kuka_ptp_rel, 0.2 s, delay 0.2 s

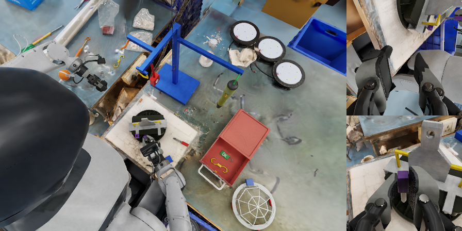R joints -105 -38 60 -125 -65 -22 -5, 237 -18 160, 36 92 -13, 92 -38 -7, 13. L joints 88 -15 -80 -93 -36 -19 -73, 317 318 177, 5 -80 -60, -15 -60 78, 24. Camera 190 -218 992, 25 18 -95, 58 -81 0

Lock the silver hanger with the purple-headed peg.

R: PTP_REL {A1 1.09, A2 -2.70, A3 -2.34, A4 2.13, A5 -4.17, A6 0.23, A7 -2.44}
R: GRIP(0.0)
L: GRIP(23.9)
